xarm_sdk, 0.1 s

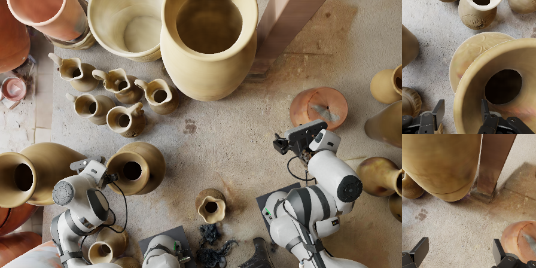R 352 -355 592, 49 0 -87, 0 -100 0, 89. L 414 354 426, -1 -6 -100, -8 -100 6, 55. Camera 410 -59 1612, 4 0 -100, -35 -94 -1
right.set_servo_cartesian([352.1, -355.1, 591.7, -179.7, -29.7, -0.1])
right.set_gripper_position(844)
left.set_servo_cartesian([413.7, 354.3, 426.5, 176.7, 0.2, -4.6])
left.set_gripper_position(523)

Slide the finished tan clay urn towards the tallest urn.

right.set_gripper_position(850)
left.set_servo_cartesian([414.5, 353.0, 420.2, 176.7, 0.2, -4.2])
left.set_gripper_position(141)
